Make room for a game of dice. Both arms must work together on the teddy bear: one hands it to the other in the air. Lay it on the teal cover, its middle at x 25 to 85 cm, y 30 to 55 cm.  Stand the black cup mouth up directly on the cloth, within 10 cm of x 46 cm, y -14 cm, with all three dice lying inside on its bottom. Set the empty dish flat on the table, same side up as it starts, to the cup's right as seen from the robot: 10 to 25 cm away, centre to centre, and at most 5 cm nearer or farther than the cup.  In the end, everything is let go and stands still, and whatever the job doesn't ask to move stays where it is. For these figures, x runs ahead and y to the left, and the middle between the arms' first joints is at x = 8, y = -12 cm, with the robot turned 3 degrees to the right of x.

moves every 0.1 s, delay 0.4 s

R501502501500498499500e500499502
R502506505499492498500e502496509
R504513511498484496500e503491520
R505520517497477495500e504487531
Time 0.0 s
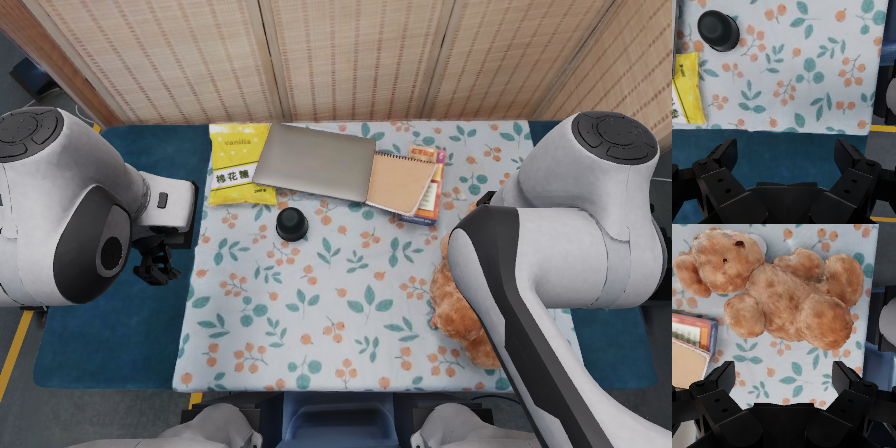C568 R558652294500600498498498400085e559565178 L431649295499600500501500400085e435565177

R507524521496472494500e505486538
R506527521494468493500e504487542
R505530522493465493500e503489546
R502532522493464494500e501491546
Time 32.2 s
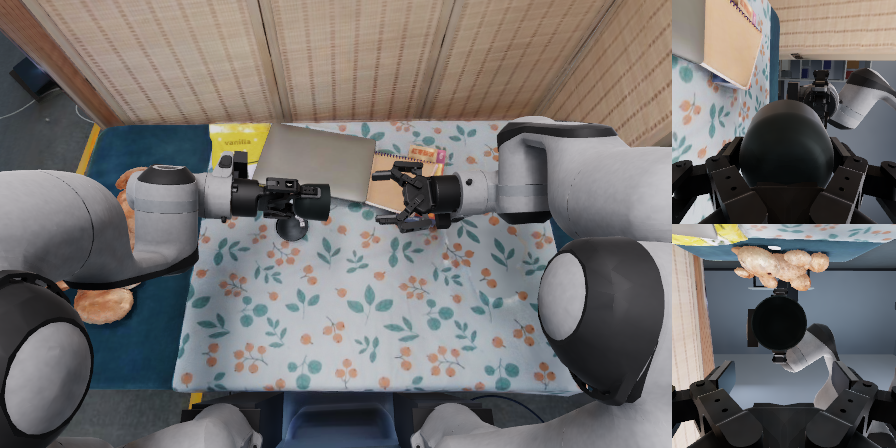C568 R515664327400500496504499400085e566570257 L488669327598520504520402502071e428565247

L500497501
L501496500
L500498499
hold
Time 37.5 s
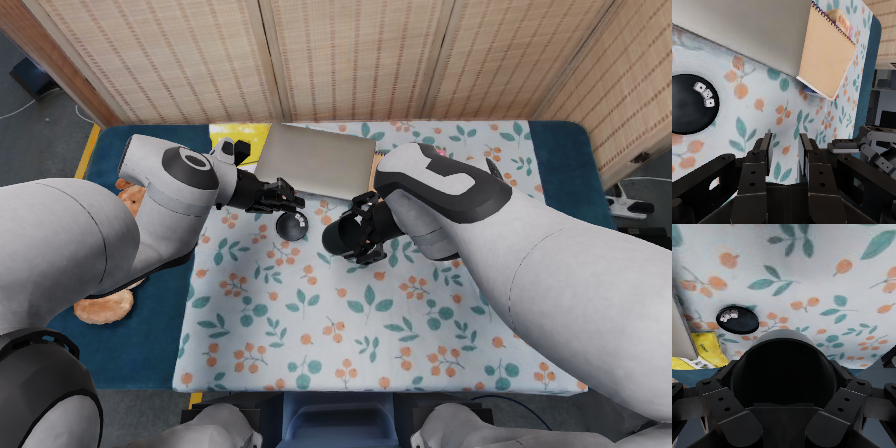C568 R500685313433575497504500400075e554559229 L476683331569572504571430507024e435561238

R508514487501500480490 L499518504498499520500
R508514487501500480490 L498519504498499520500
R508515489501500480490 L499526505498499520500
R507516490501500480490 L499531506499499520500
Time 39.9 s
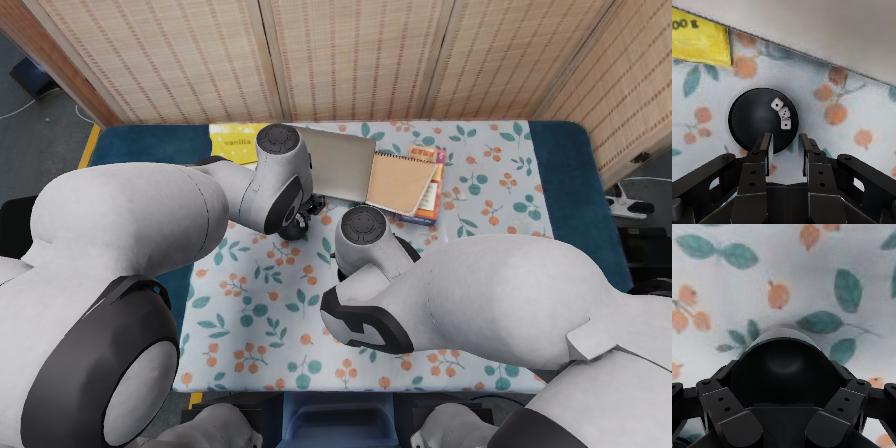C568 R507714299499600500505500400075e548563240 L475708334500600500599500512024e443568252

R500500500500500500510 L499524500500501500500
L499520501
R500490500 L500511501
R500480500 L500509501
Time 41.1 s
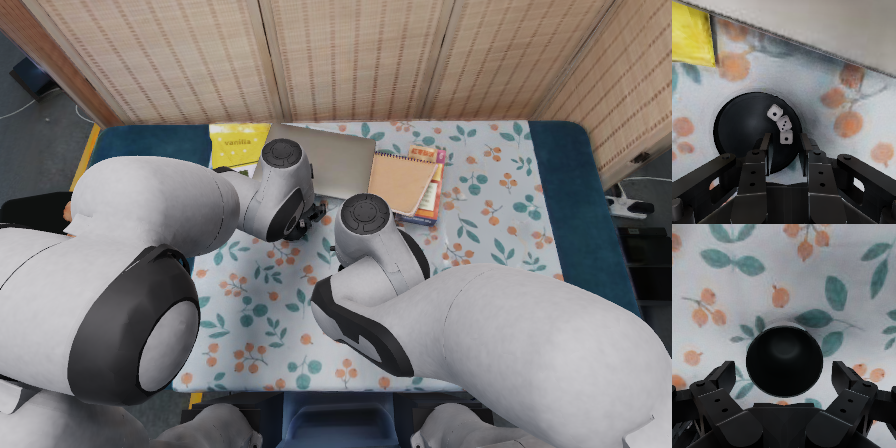C568 R508702300500600501505501400085e549559227 L475719334500600500599500511024e444573260

R501493499 L499502499500500500490
R501493499 L499502499500500500490
R501492500 L499502499500500500490
R500492499 L499502499
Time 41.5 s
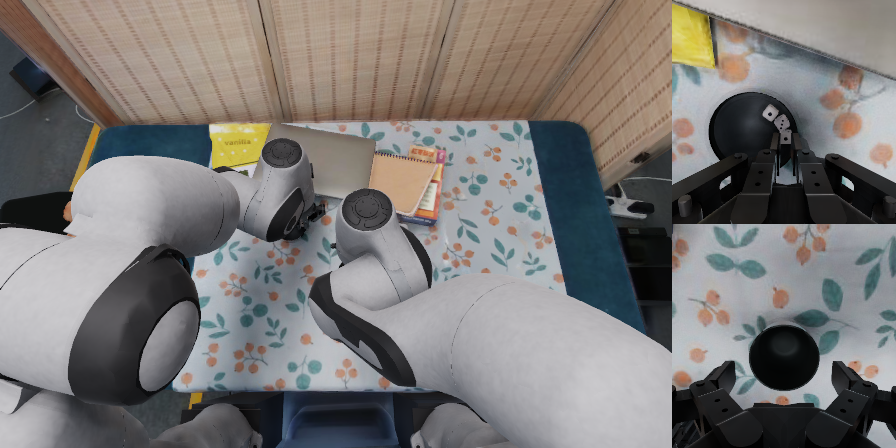C568 R508698299500600501505501400085e550558223 L475719334500600500599500511010e444573260

R500496499 L499502499
L499502499
L499502499
L499502499
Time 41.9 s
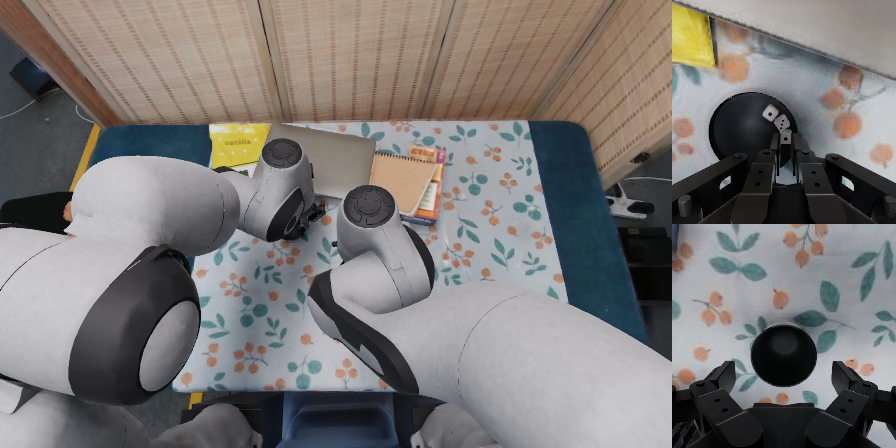C568 R508695299500600501505501400085e551558220 L475719334500600500599500511010e444573260

L499502499
L499502499
L499502499
L499502499
L499502499
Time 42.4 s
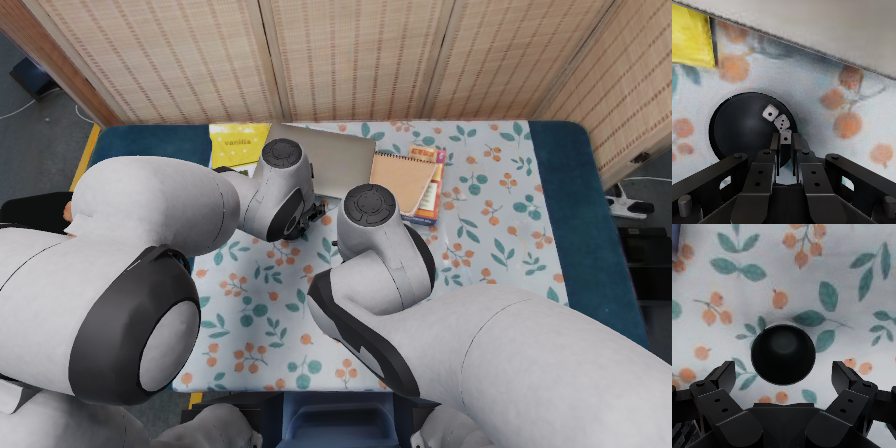C568 R509695299500600500505500400085e551558219 L475719334500600500599500511010e444573260

L499502499
L499502499
L499502499
L499502499
R511491500 L499494499
R522483500 L499486499
R533482499 L501473497
R534489497 L505464495500502500490
R534496497 L513471487499510499490
R535495499 L519483481499516499490
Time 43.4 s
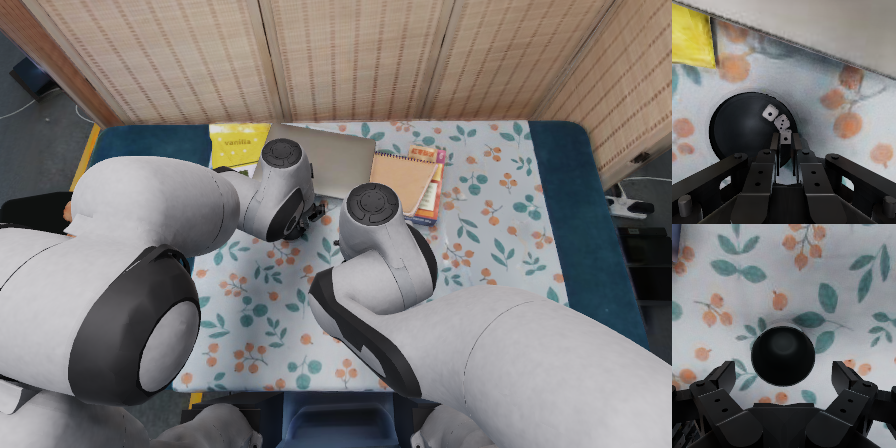C568 R511693299499600500505500400085e551558217 L474718334500600500599500511010e444572259

R535493499 L523491477499518499490
R535494498 L524490478500519500490
R535494498 L524487478501519500490
R535493498 L523488477500518500490
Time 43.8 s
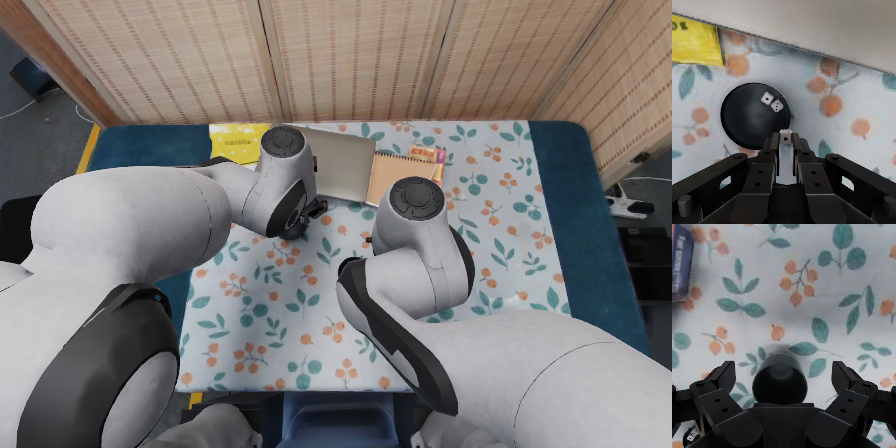C568 R524689299499600500505500400085e555557208 L477707331499600500600501501010e444567250

R535493498 L522489477500518499490
R535494498 L523489478500519499490
R535494498 L524490478500519499490
R536494498 L524492477500518500490
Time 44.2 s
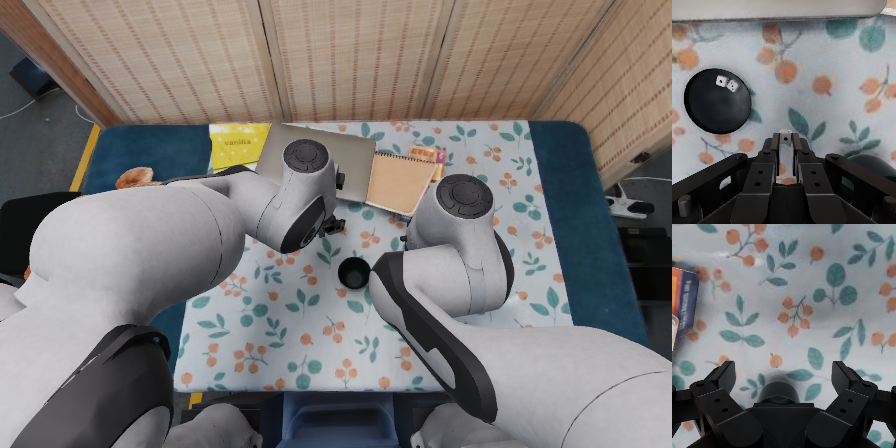C568 R538687299499600500505500400085e557558203 L487704322499600500596501474010e445565245

R533494498 L522493479500516500490
R527495499 L518495481500513500490
R521496499 L514496485500510500490
R512497499 L508497492500505499490
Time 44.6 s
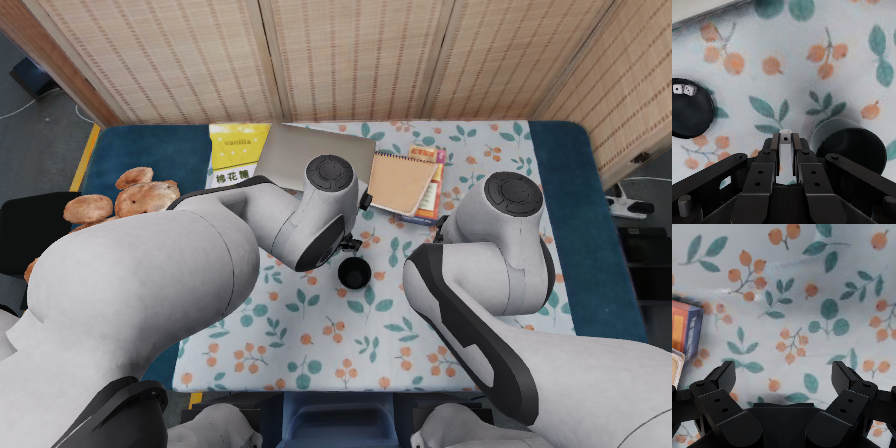C568 R552684298499600500505500400085e558558198 L497701313499600500585500448010e447563239

R511497499 L507497494500504499490
R510497499 L507497493500505499490
R513497499 L509498491500506500490
R511497499 L507498492500505500490
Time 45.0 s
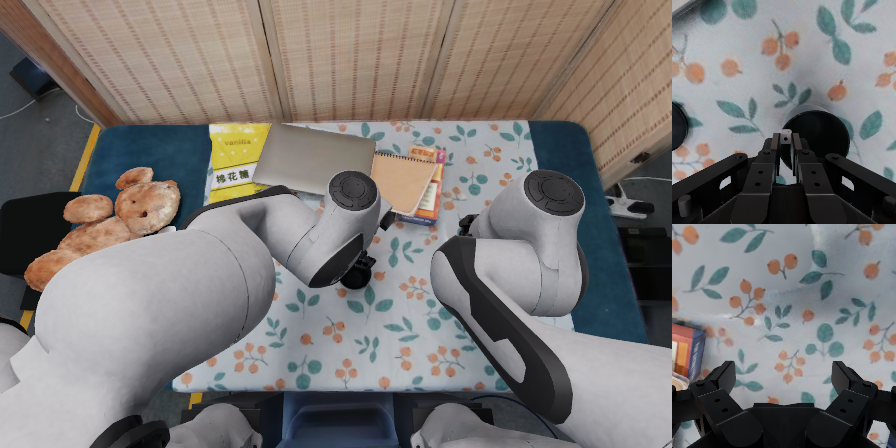C568 R562683298499600500505500400085e559559196 L504699306499600500575501434010e448562236

R509497500 L505498495500504500490
R509497500 L504498495500503500490
R509498499 L506497494500503500490
R508498499 L506498494500504500490
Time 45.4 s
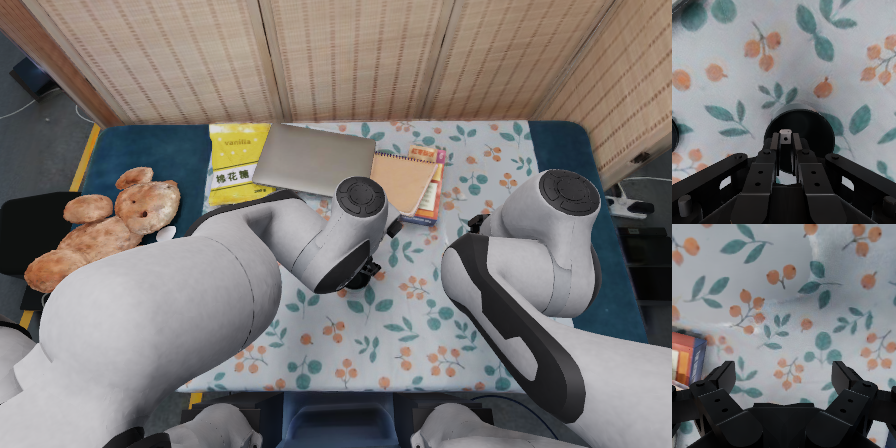C568 R566682298499600500505501400085e559559196 L507699304500600500570500429010e449562235

R505498499 L503498497
R503498500 L500498499
R502499499 L499498500
L500498500
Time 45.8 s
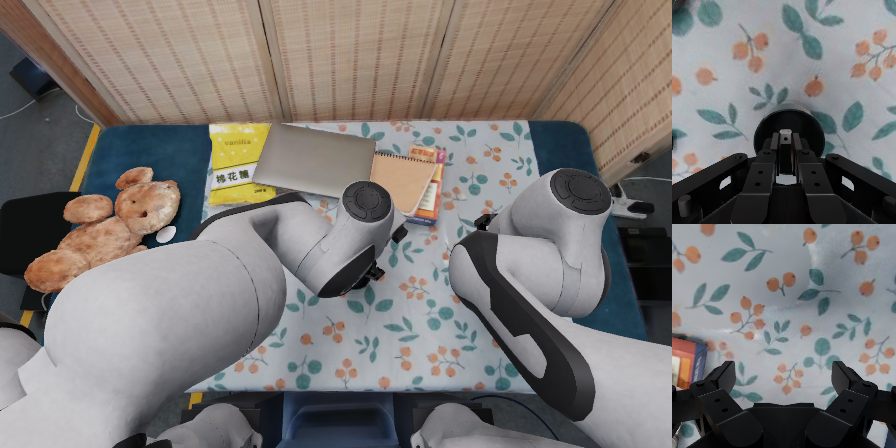C568 R569682298499600500505500400085e559559196 L509699302500600500567500426010e449562235

L500498500
L500498500
L500498500
hold
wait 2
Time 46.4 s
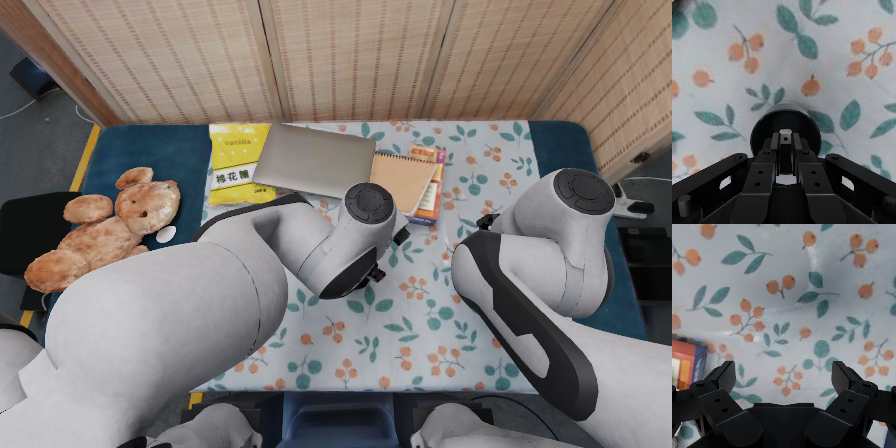C568 R570682297499600500505500400085e559559196 L510699301499600500566500425010e449562235

R514497500 L499510499
R528495499 L499520499
R537494499 L500528501
R535494499 L500528503
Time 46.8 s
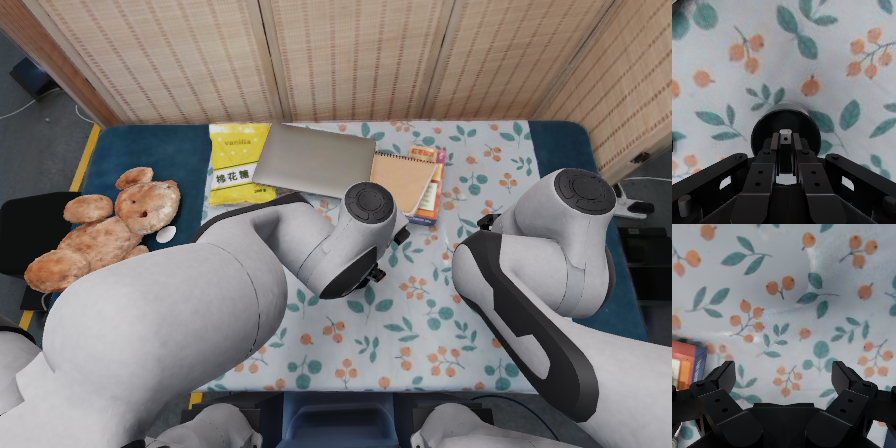C568 R570681297499600500505500400085e559559195 L510699301500600500566500425010e449562235

R532495500 L501519503
R534495500 L502512502
R535496500 L502506501
R534496500 L501504501
